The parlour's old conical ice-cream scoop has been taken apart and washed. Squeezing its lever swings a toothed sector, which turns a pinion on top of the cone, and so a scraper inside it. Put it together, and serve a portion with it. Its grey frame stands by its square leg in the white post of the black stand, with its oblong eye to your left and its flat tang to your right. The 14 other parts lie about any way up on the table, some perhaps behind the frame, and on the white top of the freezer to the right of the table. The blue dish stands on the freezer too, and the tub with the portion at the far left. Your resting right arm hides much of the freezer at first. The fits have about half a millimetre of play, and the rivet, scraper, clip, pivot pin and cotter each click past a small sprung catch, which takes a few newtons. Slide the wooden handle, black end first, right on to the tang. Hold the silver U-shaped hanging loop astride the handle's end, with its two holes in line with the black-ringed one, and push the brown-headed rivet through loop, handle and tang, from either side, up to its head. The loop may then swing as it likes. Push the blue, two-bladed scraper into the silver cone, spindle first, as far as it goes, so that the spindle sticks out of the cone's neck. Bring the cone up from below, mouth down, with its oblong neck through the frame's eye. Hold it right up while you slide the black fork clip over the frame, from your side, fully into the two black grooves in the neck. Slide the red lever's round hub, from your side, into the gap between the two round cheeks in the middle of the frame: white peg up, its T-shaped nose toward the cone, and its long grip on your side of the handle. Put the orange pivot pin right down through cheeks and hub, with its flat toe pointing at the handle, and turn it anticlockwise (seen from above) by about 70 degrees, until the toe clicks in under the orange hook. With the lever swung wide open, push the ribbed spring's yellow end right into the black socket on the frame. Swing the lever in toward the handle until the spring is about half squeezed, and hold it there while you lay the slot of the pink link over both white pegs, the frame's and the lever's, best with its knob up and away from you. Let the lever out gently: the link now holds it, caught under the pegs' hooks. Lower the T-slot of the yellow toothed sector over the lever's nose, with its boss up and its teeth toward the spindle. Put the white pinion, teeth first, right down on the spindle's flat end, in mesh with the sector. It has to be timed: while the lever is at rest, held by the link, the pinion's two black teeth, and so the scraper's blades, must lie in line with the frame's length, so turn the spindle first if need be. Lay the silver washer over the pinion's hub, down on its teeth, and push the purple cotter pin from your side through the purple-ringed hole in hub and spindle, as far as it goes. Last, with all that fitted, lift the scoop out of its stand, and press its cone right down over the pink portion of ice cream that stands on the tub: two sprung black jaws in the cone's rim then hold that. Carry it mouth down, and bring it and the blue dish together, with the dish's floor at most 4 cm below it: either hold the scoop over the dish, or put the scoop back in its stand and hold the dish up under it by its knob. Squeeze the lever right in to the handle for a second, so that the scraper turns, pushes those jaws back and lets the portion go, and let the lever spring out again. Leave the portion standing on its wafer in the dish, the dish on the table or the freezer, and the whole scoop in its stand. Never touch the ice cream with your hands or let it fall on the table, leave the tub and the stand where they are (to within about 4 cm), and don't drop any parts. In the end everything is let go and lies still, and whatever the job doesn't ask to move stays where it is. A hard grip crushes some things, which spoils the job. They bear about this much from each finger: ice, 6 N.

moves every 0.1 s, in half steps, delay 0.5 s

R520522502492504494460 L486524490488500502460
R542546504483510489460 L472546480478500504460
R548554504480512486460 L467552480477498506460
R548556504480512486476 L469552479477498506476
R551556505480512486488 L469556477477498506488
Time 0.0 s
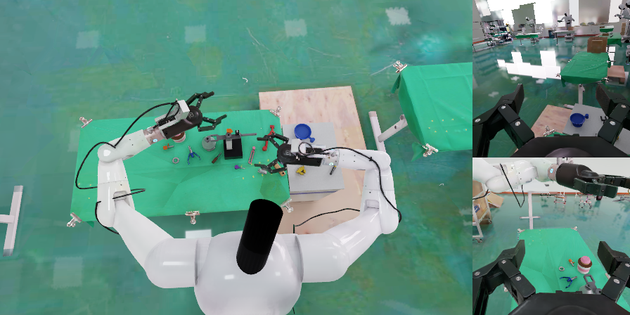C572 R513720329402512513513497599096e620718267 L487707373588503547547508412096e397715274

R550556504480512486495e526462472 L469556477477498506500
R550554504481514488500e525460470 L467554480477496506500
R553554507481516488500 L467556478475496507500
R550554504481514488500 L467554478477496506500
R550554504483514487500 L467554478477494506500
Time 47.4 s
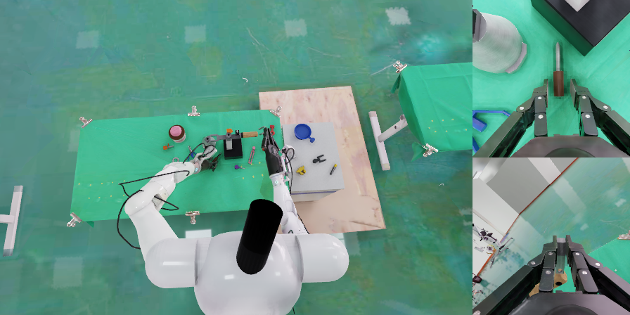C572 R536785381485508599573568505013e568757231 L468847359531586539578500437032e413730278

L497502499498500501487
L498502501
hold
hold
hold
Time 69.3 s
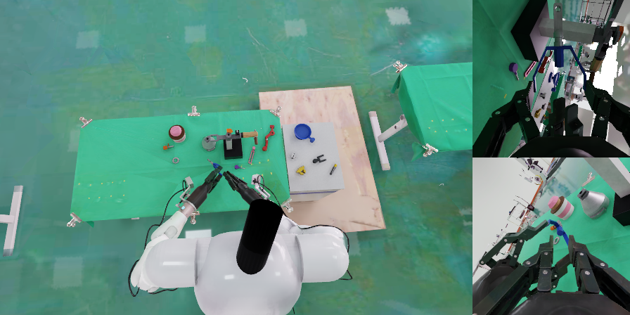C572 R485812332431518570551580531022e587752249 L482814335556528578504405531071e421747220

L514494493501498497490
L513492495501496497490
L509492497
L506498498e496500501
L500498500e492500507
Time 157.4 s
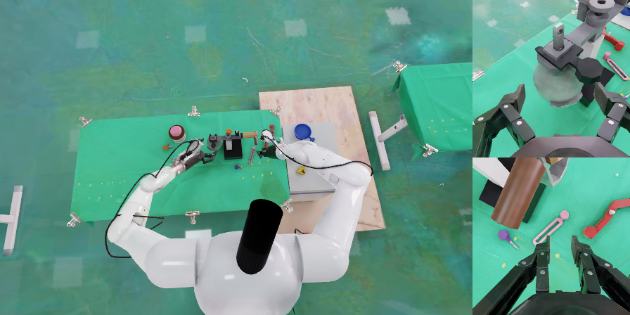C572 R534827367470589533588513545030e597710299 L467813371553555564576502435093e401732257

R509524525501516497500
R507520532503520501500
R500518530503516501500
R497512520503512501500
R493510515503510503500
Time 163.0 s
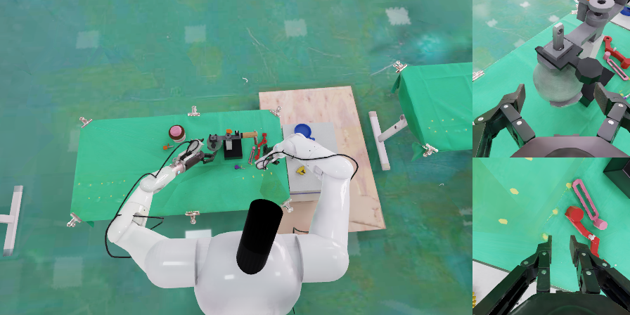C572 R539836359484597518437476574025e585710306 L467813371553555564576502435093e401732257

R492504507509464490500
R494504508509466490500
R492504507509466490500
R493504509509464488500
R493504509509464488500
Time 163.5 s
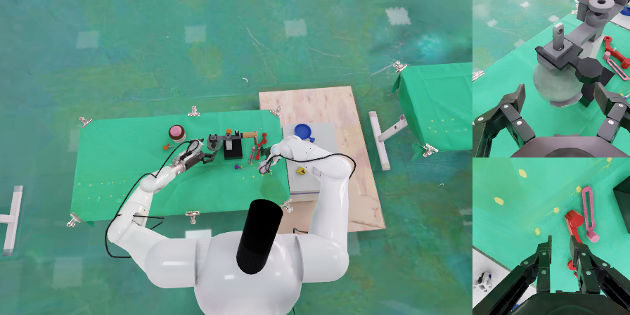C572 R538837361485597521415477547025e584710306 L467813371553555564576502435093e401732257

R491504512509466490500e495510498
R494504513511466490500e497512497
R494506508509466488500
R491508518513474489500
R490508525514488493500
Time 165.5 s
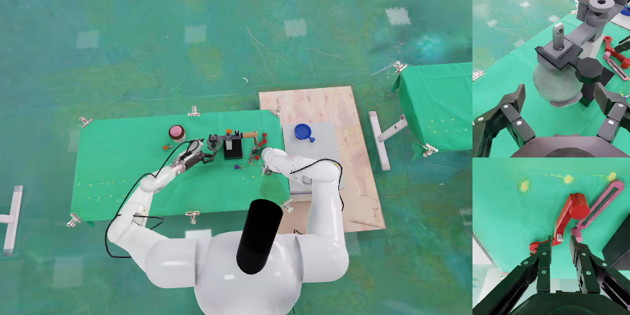C572 R533841374491590543401496489025e577720304 L467813371553555564576502435093e401732257

R492518503497498499500
R495514504
R493512505
R493512505
R494516502
R494512502
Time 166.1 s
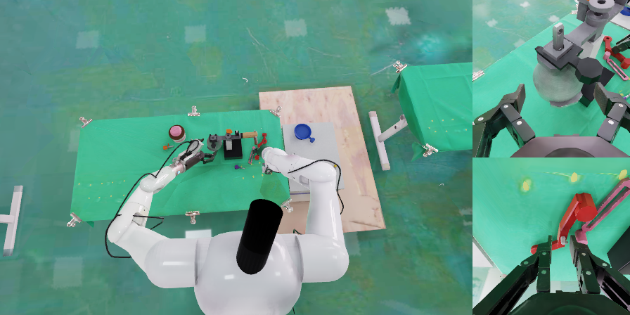C572 R534845376492590543401497489025e575721303 L467813371553555564576502435093e401732257

R495506498500500500475
R495502498500500500475
R497502499500498500486
R499502498500500500489
R499500498500500500489
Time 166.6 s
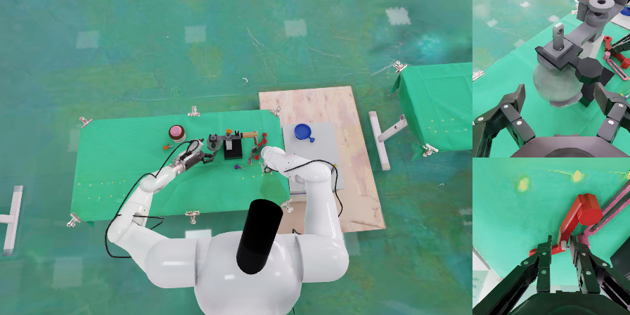C572 R533848378492590543401497489025e572722303 L467813371553555564576502435093e401732257

R499500498500500500489
hold
hold
hold
hold
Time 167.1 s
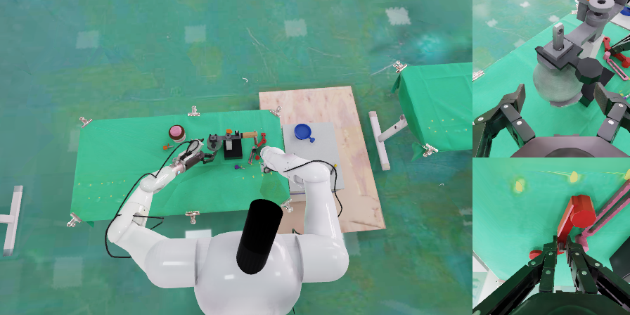C572 R532848378492590543401496489012e572722303 L467813371553555564576502435093e401732257

R501490497502484495490
R502478493505468490490
R507470489502464489490
R507468485500466487490
R504466475496468489490
R501464468492466490490
R502460463490466491490
R499458462489466493490e527456510
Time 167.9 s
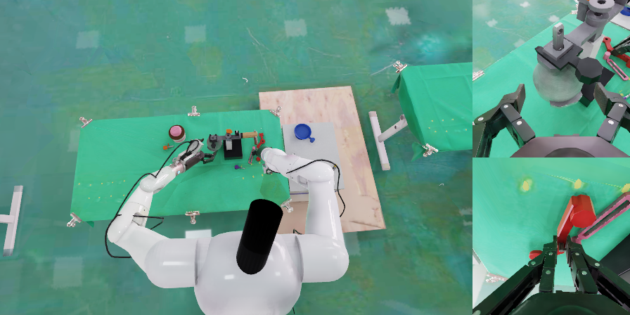C572 R532845375489590542405503470012e575719304 L467813371553555564576502435093e401732257

R494454458488466496490e527458505
R489450457487470500490
R481442458490468501490
R478438457491468503490
R468432458491466505490
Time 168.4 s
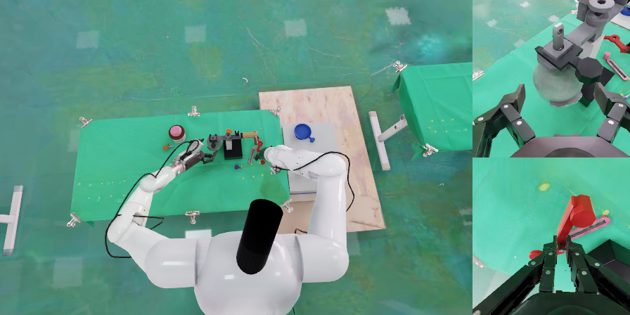C572 R532837365486594531421508439012e582708307 L467813371553555564576502435093e401732257

R463428462492466507490
R450422467495464510490
R441418470498466511490
R424418484504468511490
R414420497508468512490
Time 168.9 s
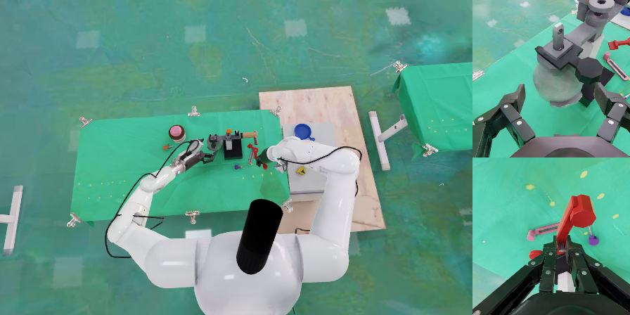C572 R527823352478596516445501417012e587698309 L467813371553555564576502435093e401732257

R419444512510482511490
R437468520508498510490e485506505
R452480521507500508490e489510504
R463484515506500504490
R469488513506500504490
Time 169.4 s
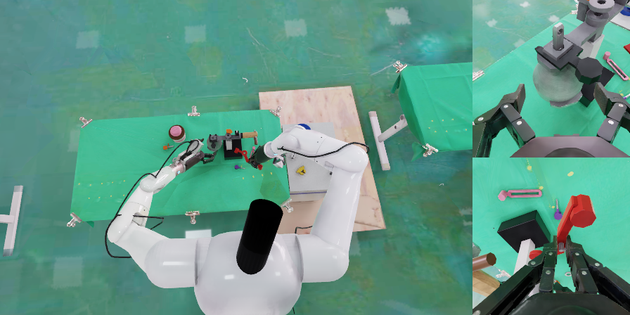C572 R512804346466594507474498403012e588690310 L467813371553555564576502435093e401732257

R478490510
R485494512501506504490
R486496514501512504490
R484498514501510504490
R487500511501508502490
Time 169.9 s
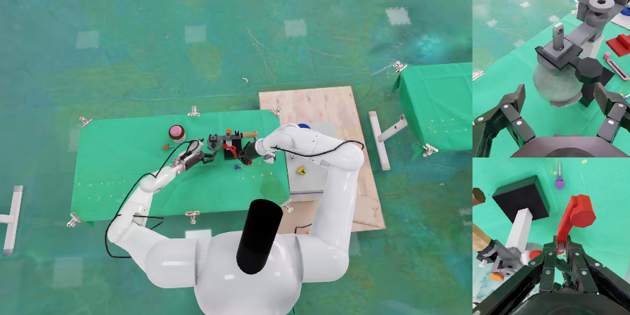C572 R501799349461591512475502403012e585690311 L467813371553555564576502435093e401732257

R488498513501510502490
R486498514501510502490
R489498510501508502490
R492498507e500510500
R497498503e504510499
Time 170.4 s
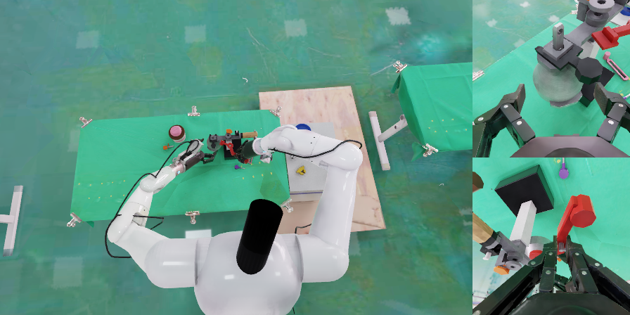C572 R498798352460590515467501406012e584690311 L467813371553555564576502435093e401732257

R496498499
R496496501
R496496501
hold
hold
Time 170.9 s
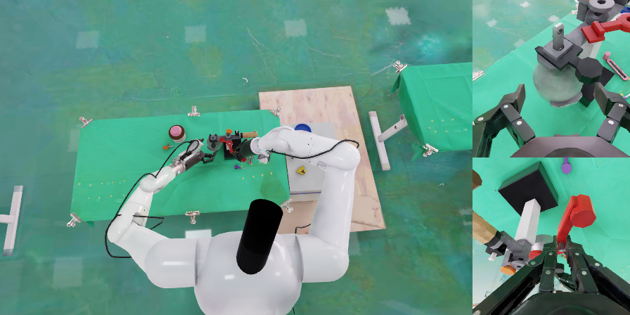C572 R496799354460590518462501408012e583691312 L467813371553555564576502435093e401732257

R496498506
R498498511502500499490
R497500510
R497500510
R499500509
R499500504
R499500503
hold
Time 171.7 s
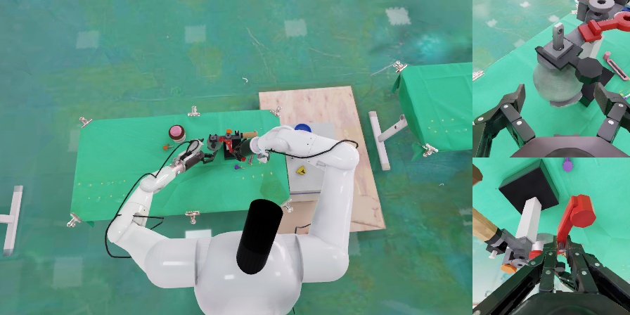C572 R496798355460590518462502408012e582691312 L467813371553555564576502435093e401732257

R498500505
R498500507
R498500507
R497500510
R497500510
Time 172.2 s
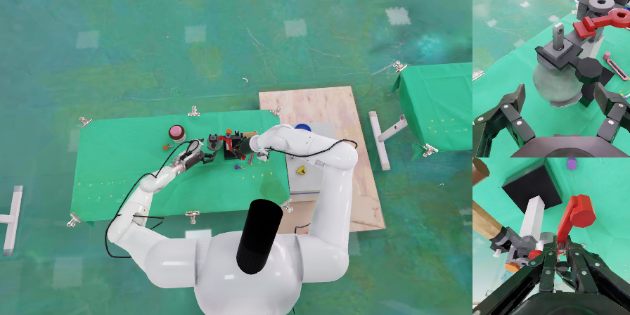C572 R496798357461590519462502408012e581691312 L467813371553555564576502435093e401732257

R497500510
R498500505
hold
hold
hold
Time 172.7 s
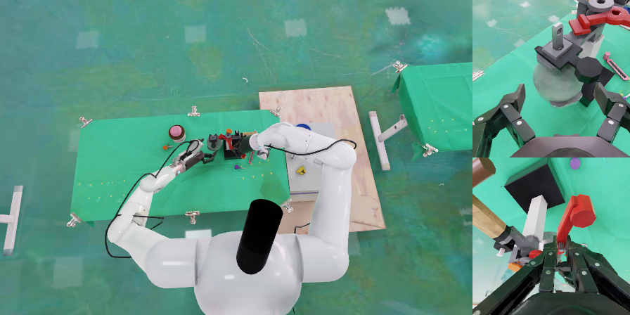C572 R496798359461590519462503408012e580691312 L467813371553555564576502435093e401732257

R494500500500510500490
R491500503500520500490
R489500504502520499490
R491500505500520500490
R491500505502518499490
R492500507501520497490
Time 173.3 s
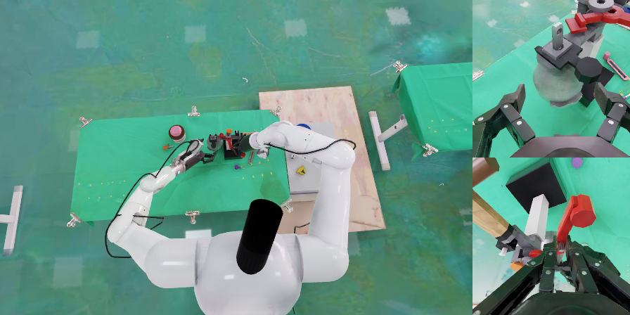C572 R495798360461590520458501409012e579691313 L467813371553555564576502435093e401732257

R492500507501514497490
R494500506501510497490
R499500509
R501500508e497514499
R503500508e501514497
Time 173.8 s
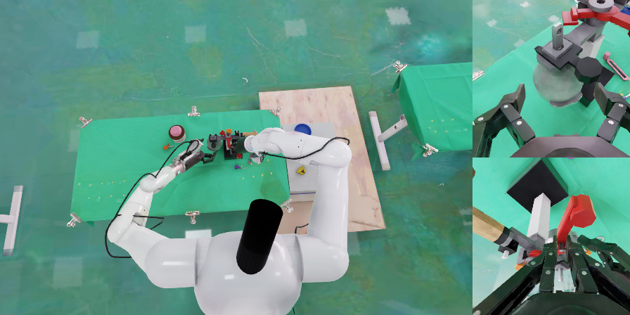C572 R492798361465590527440500420012e575690314 L467813371553555564576502435093e401732257

hold
hold
hold
hold
R501500504
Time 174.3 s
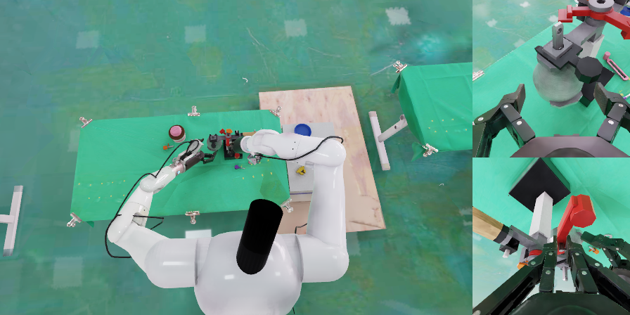C572 R491798362467590528436501423012e572691314 L467813371553555564576502435093e401732257

R502500506
R501500504
hold
hold
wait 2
R498502501
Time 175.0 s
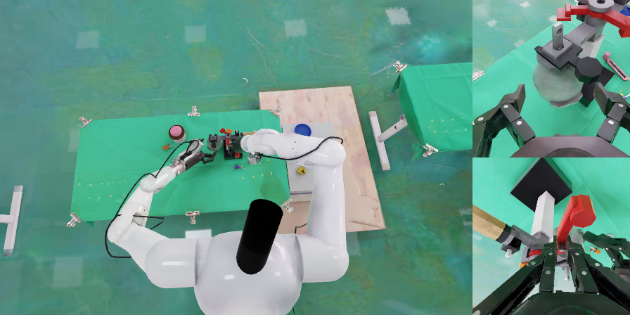C572 R492798363468590529436502423012e572691314 L467813371553555564576502435093e401732257

hold
hold
R500500500500500500514
R500500500500500500510
R500500500500500500507
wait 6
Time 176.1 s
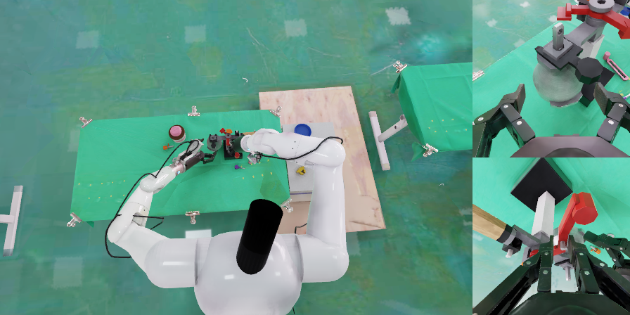C572 R492798363468590529436502423021e572691314 L467813371553555564576502435093e400730257

hold
R499496498 L472506493492492501500
R501494497 L442514485482486504500
R503492497 L436514487486488507500
R507488495 L435514497488488508500
R509484497 L434522500484486508500
R508482497 L432520507486486509500
R506488498497512503516 L433522509489486510460
R504494499492522507516 L431526509487484511460
R504496501490520508511 L434522513489484510460
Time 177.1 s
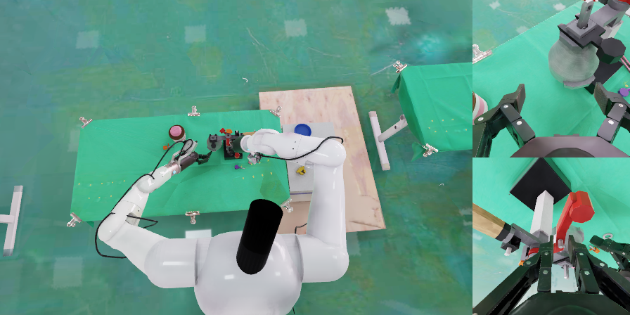C572 R492797362468590529436502423021e573690314 L456816367546564561582496443093e395724259

R504498501488522508500e508514497 L436522516489484512460
R504498501488526508500e508516497 L433528515489482512463
R504500499490522508500 L446522515491486512477
R504498501490522508500 L447524512491484512491
R507498502486528509500 L440526517492480513500
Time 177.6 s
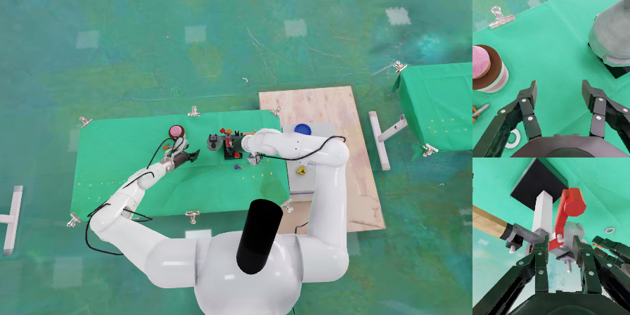C572 R492794362467590528429496430036e574689314 L439822370532575559590495457051e393716266

R504498501490522508500 L452522515494484513500
R504496501490522508500 L455524516495482510500
R504494499486528509500 L446526521498476511500
R504496501489520506500 L461520516499482509500
R504496501490520508500 L465522515501482508500
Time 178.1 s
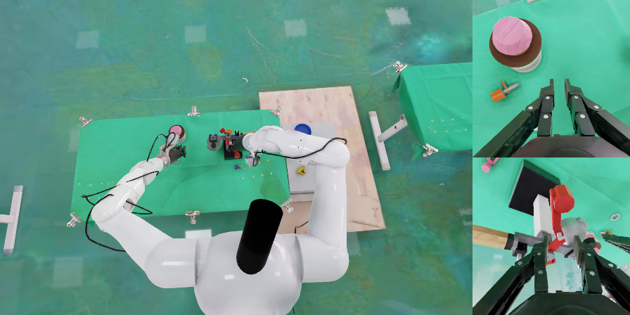C572 R492793362466590526416483449036e575691314 L423828373514582555597500475015e395714272

R503492501487530511500 L450528522503470508500
R505492502482534510500 L450532522505468507500
R505492502482534510500 L461530522506470504500
R503488503485534512500 L471528519506468500500
R503488501485532512500 L483526517506468494500e555538510
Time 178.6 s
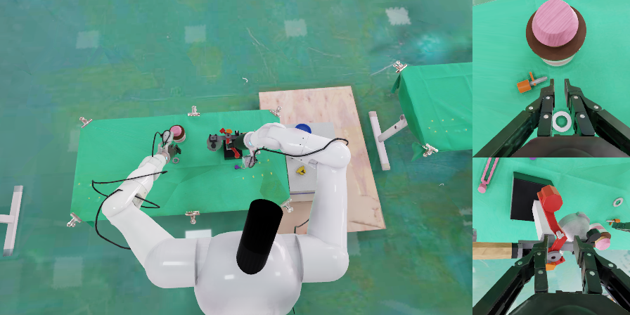C572 R493792362464590525409472469036e576692314 L411834377497584555600507495015e402719277

R506488504482532510500 L495516510505484496500
R504486505482534510500 L503508501
R504484505485534512500 L503502501
R503486503485532512500 L505500502
R506486506482534510500 L505500502
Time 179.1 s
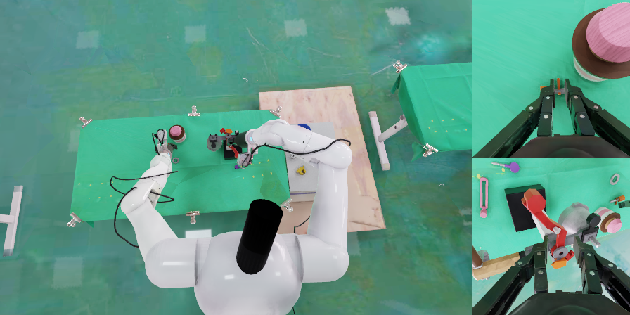C572 R493789363462590523408460503036e577691313 L400841382479581555596508525015e412728280

R505484507482534510500
R503482508485532512500
R504482505485532512500
R507482508482534510500
R505480509482534510500
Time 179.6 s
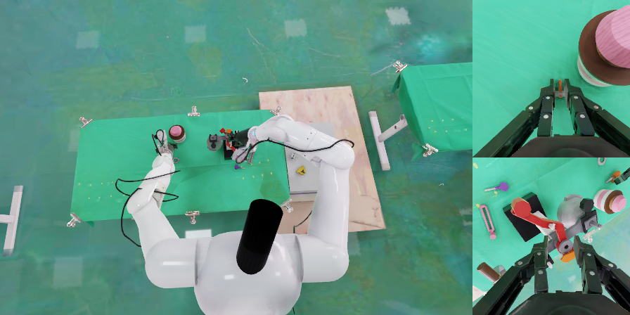C572 R494786364460589521419455538036e578691313 L400842382478580556596507527015e415730280

R503480509483534512500
R503480508483532512500
R508480510482534510500
R506478511482534510500
R506478511483532512500
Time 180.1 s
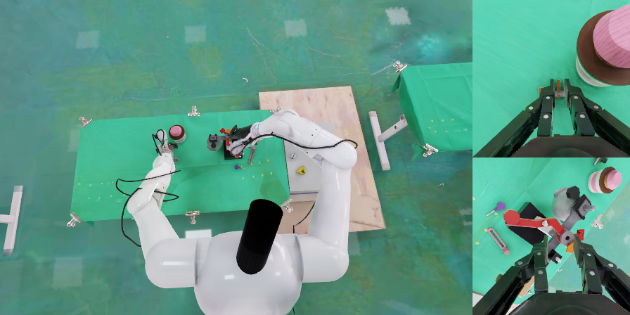C572 R495781366457588521440455567036e579689313 L400842383479580556596507527015e415730280

R506478511483532512500
R508476510483532512500
R506474511483532512500
R507474513483534512500
R506474511483532512500
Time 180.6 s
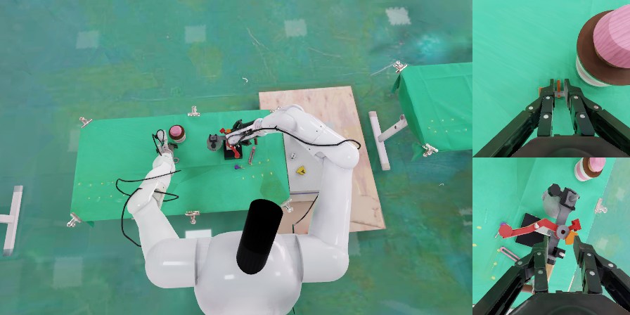C572 R495776368454586520469463587036e580688313 L400842382479580556596507527015e415730280

R506474511481532513500
R507474513481532513500
R505472513481532513500
R505472513481532513500
R507472514483532512500
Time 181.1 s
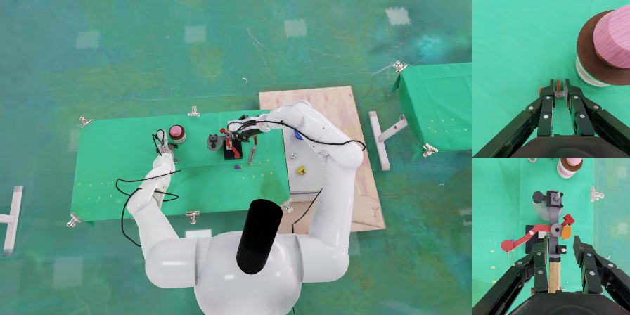C572 R496770371450584521500476597036e582686312 L400842383479580556596507527015e415730280

R507472514483530512500
R507470514482530515500
R505468515482532515500
R507468514481532513500
R505468515482530515500
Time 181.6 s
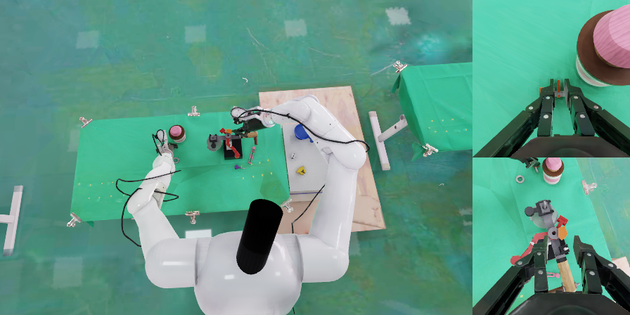C572 R497764374447582522532495595036e583684312 L400842383479580556596507527015e415730280

R505466515482530515500
R508468516480530516500
R506464517480530516500
R505466515480530516500
R503464516482530515500
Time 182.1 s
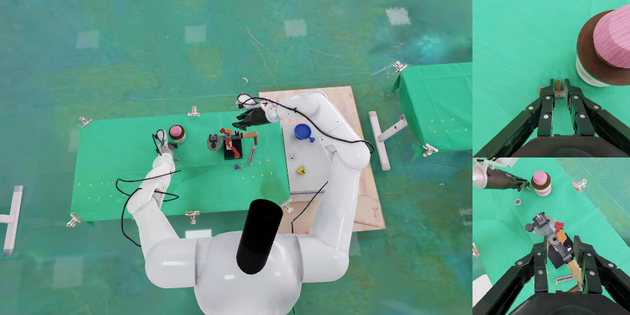C572 R498756378443579524556515581036e584681311 L400842383479580556596507527015e415730280

R506464517482530515500
R506464517484526516500
R507470514486522514500
R507478513487518511500
R502486506494510506500
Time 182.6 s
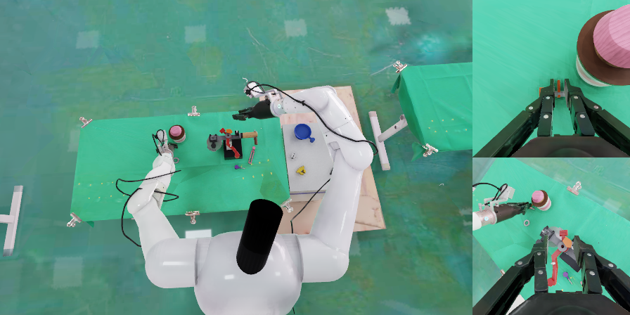C572 R499748382440575527573537557036e585679311 L400842383479580556596507527015e415730280

R499488503495508504500
R502486506494510506500
R503484508494510506500
R503486508494510506500
R503484508492510507500
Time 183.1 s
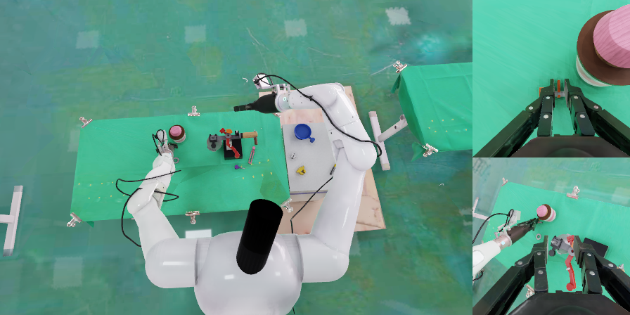C572 R501742385437572529577551539036e586677310 L400842383479580556596507527015e415730280

R502488506494508506500
R500492500
R499496498
hold
hold
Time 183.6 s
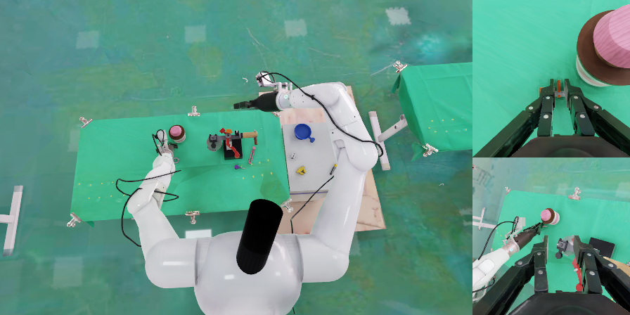C572 R501739387436571531577557528036e587676310 L400842383479580556596507527015e415730280

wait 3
L498506505
L495512510
L498514511
L501514510
L501510508
L501510508
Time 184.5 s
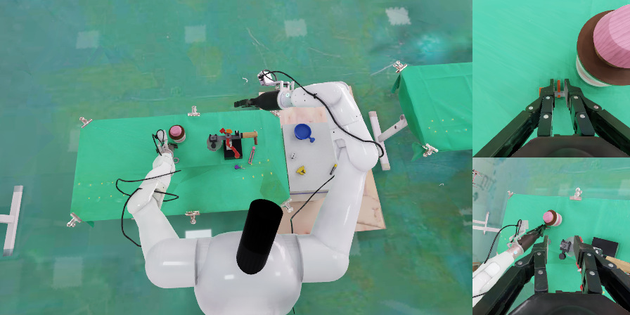C572 R501738387436570531577559526036e587676310 L400842383478580555596508527015e416731280

L501510508
L501512508
L503506508
L503502503501500497486
L503500501499502498486
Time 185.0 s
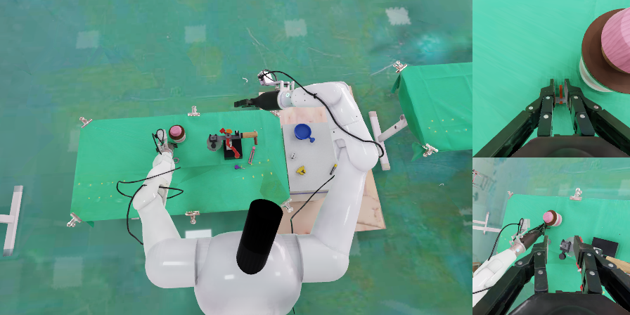C572 R501738387436570531577559526036e587676310 L399846385478580556596508527015e421731284

L497500499500500500494
L495500498
hold
hold
hold
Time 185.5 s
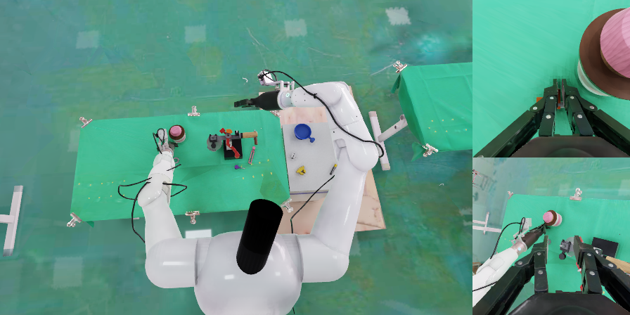C572 R501738387436570531577559526036e587676310 L400847387480580556596507525004e424731286

hold
hold
hold
L500488494498512505498
R500502500 L502476487494524508498
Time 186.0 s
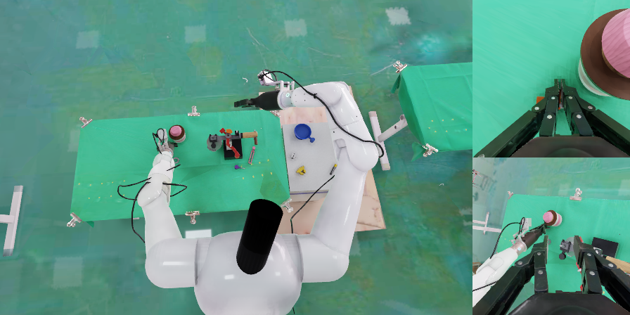C572 R501738387436570531577559526036e587676310 L399847386479580556596507526004e423730285

L501466478491530510498
L510460475487532507498
L521452480491536503498
L524448485492534501498
L526450482494534500498
L536446487497536499498
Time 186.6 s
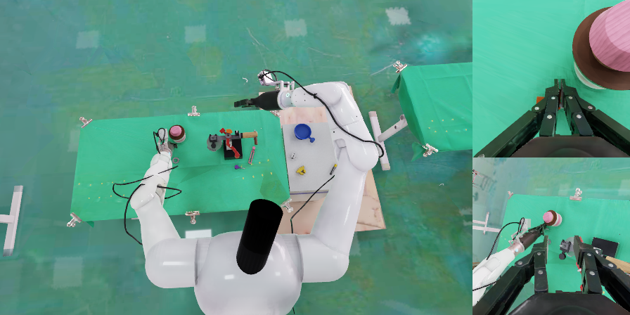C572 R501738387436570531577559526036e587676310 L400843384483582555599512511004e415727283

L538444487500536500498
L541442490502536499498
L542442494506534498498
L543442495508532497498
L527462499504520499498
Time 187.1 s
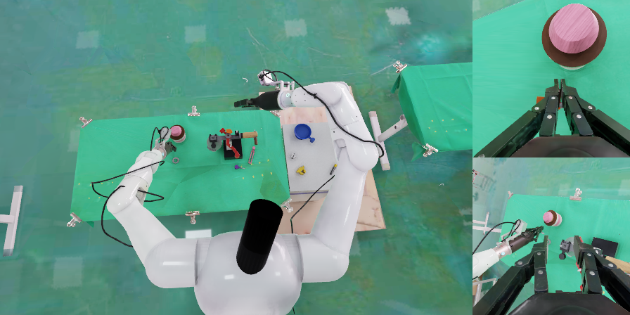C572 R501738387436570531577559526036e587676310 L408831379500585552596515476004e401716279

L530460502506518498498
L542450500509528501498
L530460502506520500498
L531460504508520499498
L544450504511528502498
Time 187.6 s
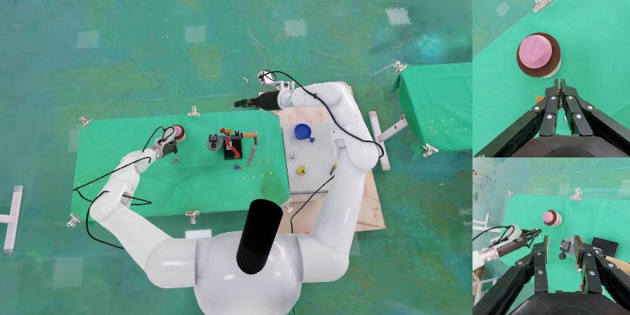C572 R501738387436570531577559526036e587676310 L418818377515584553585517449003e394709274

L534458505509518501498
L537460504509520501498
L544450504511526502498
L538456506511520500498
L539458508511520500498
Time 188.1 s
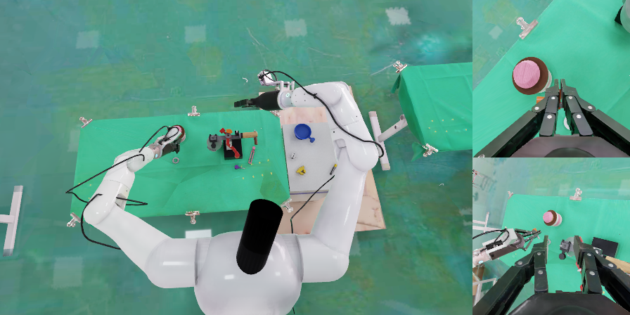C572 R501738387436570531577559526036e587676310 L427808376526580554570523432003e391707272

L546452505512526504498
L539458508511520502498
L539456509513520502498
L547454507514524504498
L542460506511520502498
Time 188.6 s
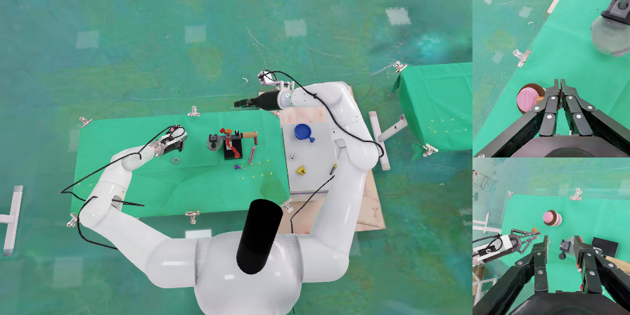C572 R501738387436570531577559526036e587676310 L437798376535576554555530422003e390705270

L544456510511520502498
L554452508515524505498
L546456509514520504498
L545460507514520504498
L552456509517524505498
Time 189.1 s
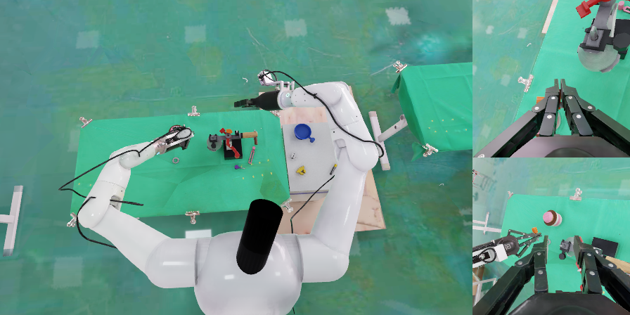C572 R501738387436570531577559526036e587676310 L447787378544572555537541417003e390704271

L548458509514520504498
L547460507514520504498
L554456508517524507498
L548462509514518504498
L548462509515520505498
